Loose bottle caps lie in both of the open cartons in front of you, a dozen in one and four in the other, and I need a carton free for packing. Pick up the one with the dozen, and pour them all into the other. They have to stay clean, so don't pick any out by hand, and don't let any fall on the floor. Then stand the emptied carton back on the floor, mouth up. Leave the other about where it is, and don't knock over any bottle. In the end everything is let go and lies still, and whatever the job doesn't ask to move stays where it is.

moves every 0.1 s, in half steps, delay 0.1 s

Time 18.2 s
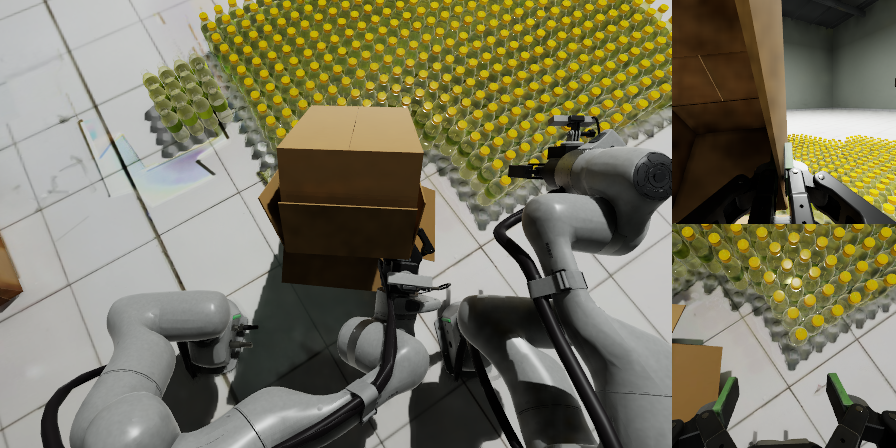C574 R618694340502589546600498501090e601649191 L539675309510469595599499490009e434646200

L479516515506496511491
L479516515506496511491
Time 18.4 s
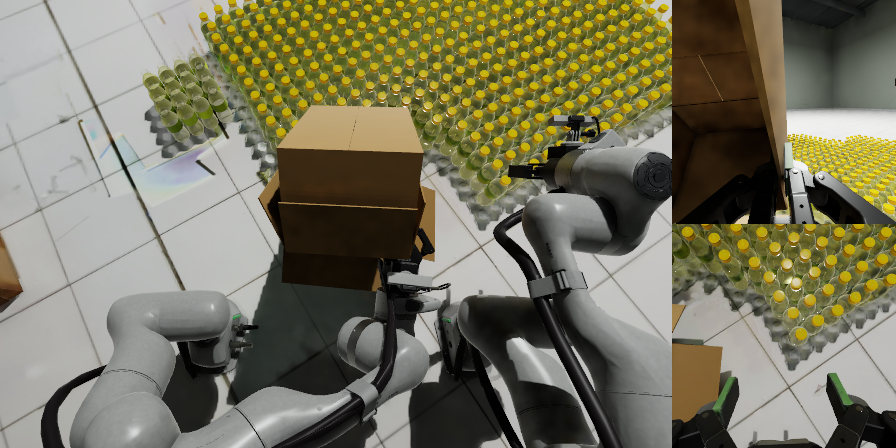C574 R618694340502589546600498501090e601649191 L539675309510469595599499490009e434647200

L479516515506496511491
L482514512505496509491
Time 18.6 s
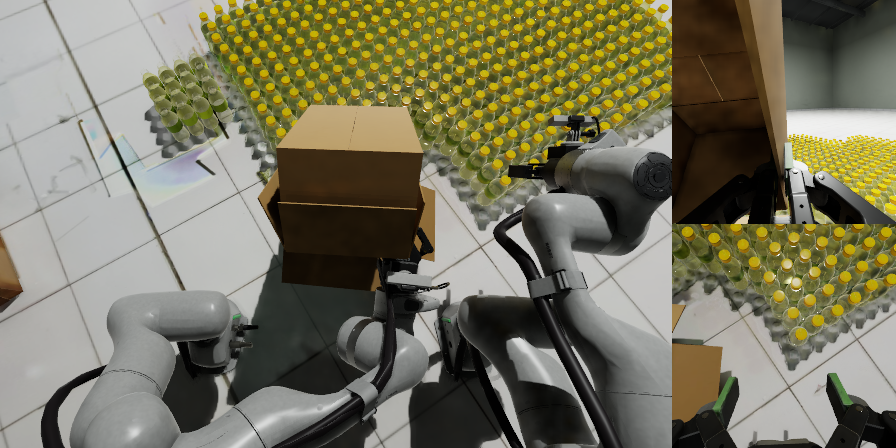C574 R618694340502589546600498501090e601649191 L538676310509468594600501490009e434647199

L488510507502498506491
L497504503
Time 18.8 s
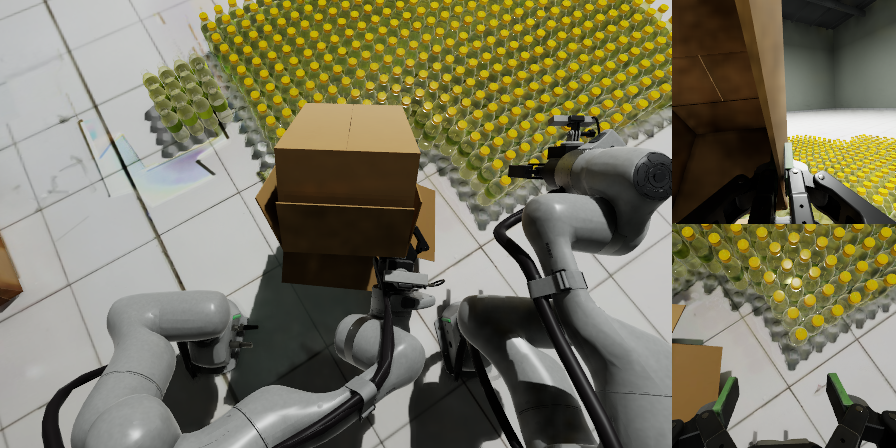C574 R618694340502589546600498501090e601649191 L536677310509467594600502492009e434647199

hold
hold
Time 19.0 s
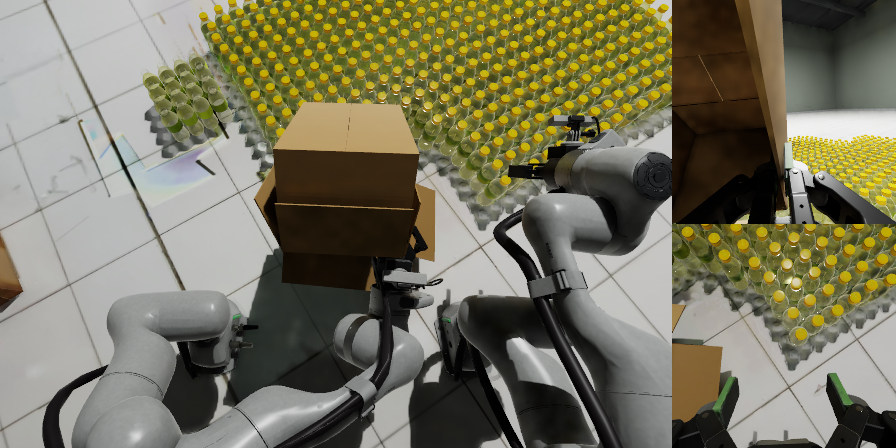C574 R618694340502589546600498501090e601649191 L536677310509466594600502492009e434648198

hold
L503504500
L503504500
L503504500
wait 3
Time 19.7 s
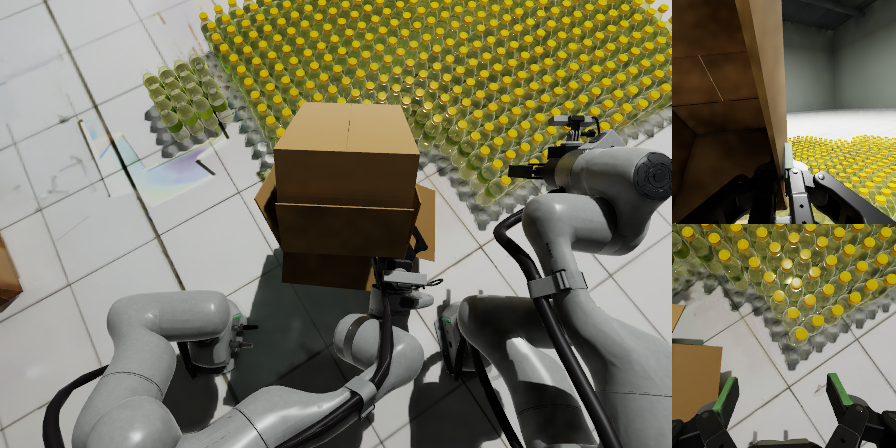C574 R618694340502589546600498501090e601649191 L536677310509467594600503491009e434648198

hold
hold
